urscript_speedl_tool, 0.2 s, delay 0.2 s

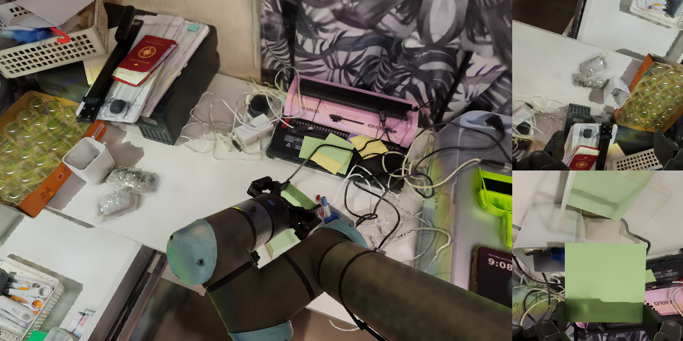R 94 602 300, 57 59 58, -72 1 70, 75. L -367 324 227, -1 87 49, -100 -2 2, 88. Camera 762, 0 86 52, 100 0 0

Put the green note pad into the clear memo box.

speedl(in_tool([-0.002, -0.002, 0.003, 0.00, 0.00, 0.00]), a=5) # right
rq_move(67) # right
speedl(in_tool([0.000, 0.000, 0.000, 0.00, 0.00, 0.00]), a=5) # left
rq_move(0) # left
